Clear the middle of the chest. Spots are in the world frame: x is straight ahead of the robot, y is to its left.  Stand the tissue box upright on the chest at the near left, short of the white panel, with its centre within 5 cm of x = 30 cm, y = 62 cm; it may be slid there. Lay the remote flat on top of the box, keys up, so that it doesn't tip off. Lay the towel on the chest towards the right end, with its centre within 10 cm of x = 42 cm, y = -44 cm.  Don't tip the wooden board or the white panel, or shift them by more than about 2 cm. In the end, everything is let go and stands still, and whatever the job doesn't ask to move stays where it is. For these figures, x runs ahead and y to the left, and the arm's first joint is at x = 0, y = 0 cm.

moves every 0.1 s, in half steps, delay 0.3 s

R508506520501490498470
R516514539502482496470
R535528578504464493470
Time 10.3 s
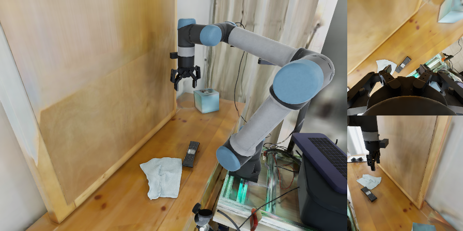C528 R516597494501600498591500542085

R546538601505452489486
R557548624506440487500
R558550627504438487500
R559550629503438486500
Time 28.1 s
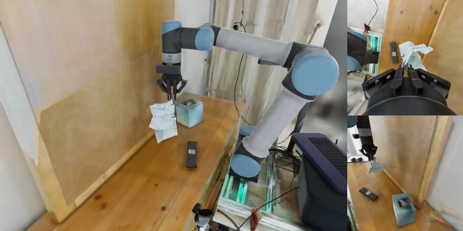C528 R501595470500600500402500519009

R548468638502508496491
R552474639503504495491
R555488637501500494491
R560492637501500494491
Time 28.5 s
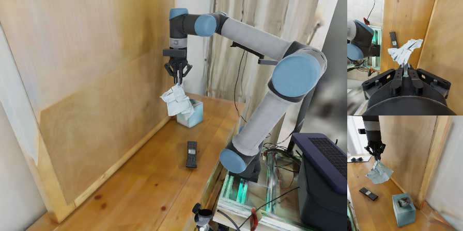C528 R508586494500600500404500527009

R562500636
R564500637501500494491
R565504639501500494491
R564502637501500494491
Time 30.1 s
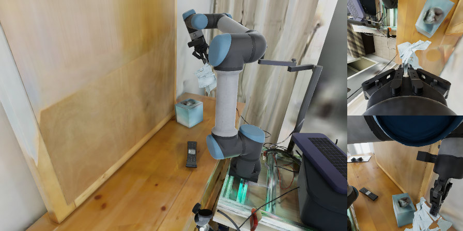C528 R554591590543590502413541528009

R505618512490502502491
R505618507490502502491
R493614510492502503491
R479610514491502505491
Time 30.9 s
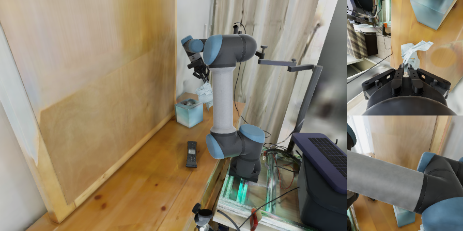C528 R556626599546588493415546526009

R426562537501500525491
R431564535503502530491
R438564530504500533491
R443568530505500531491
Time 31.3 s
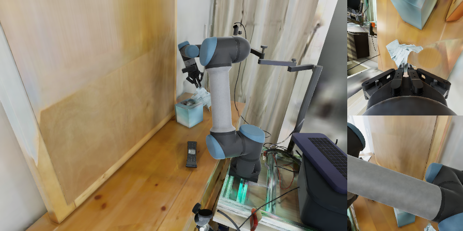C528 R543638606535593491411537526009

R459558520504500524491
R472548515503500517491
R485540508503500513491
R486540506504500511491
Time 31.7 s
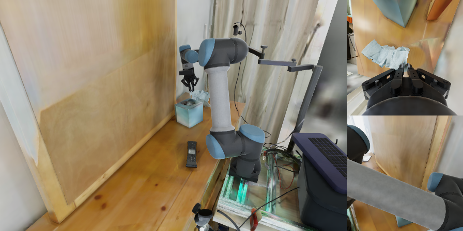C528 R532648611517598494405518527009

R486540506504500511491
R486538506505500509491
R491530505502500505491
R497518501
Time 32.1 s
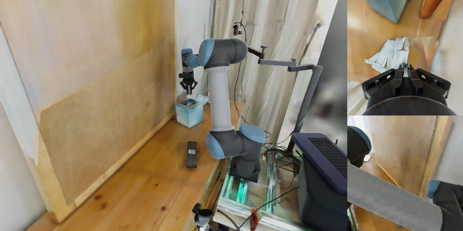C528 R529654613508600497404509528009

R500510500
R500510500
R498508499
R500508500
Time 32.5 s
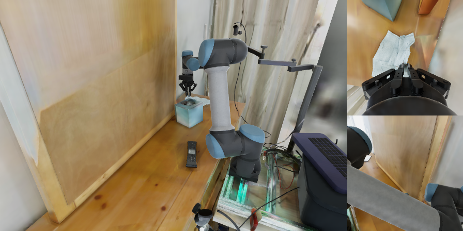C528 R527657614505600498404505528009

R500506500
R500504500
hold
hold
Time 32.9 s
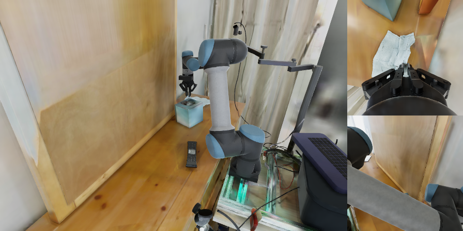C528 R528657614505600498404505528009

hold
hold
hold
hold
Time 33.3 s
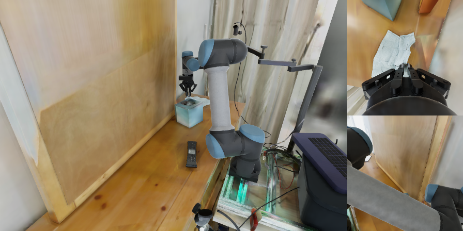C528 R528658614505600498404505528009

R498500499500500500540
R498500499500500500540
R498500499500500500540
R500498500500500500540
R503478495500508500530
R505456489500516500517
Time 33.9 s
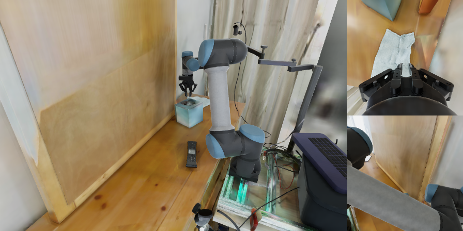C528 R527658614505600498404505528026

R521442461499530497505
R535442437500538496500
R550462413501542494500
R554480408503538495500
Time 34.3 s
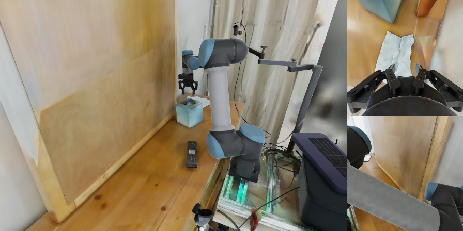C528 R528654612505600497406506534062

R554496404503536495500
R552498403503536495500
R538500405501530507500
R525502408500522518500
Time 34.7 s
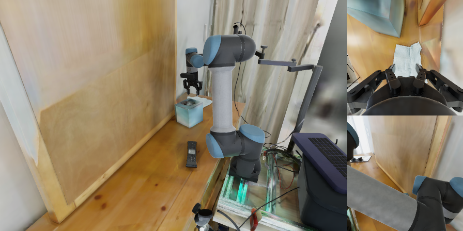C528 R536650597508600495417509555062

R510504411497510532500
R500506413497506537500
R495506424497502537500
R493506434499502533500
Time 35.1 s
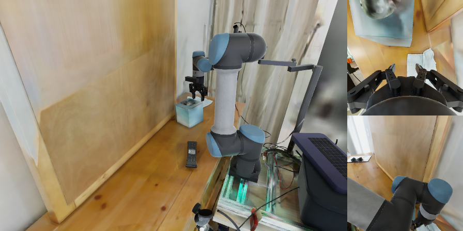C528 R542651580501600493427505568062

R497500465499500520500
R500496487500500509500
R501494503
R502496501
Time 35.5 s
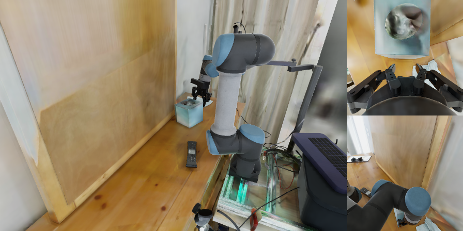C528 R541653566480598491429492570062

R502496501
R502496501
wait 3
R490498488
R480498477500502500500
R452498456503492499500
R433500447503480499500
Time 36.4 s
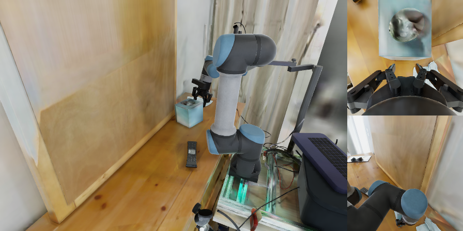C528 R541653565478597491429490570062

R413500432504466497500
R410502424503462499500
R415502411503466499500
R423502404503474499500
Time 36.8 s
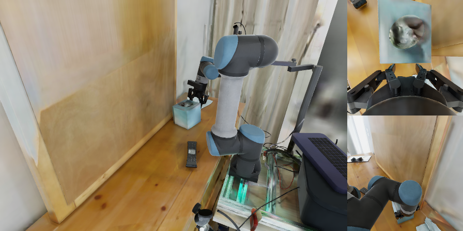C528 R533652558479597491424490564062

R430500398503482499500
R433502396503486499500
R437502393500488500500
R440502392500488500500
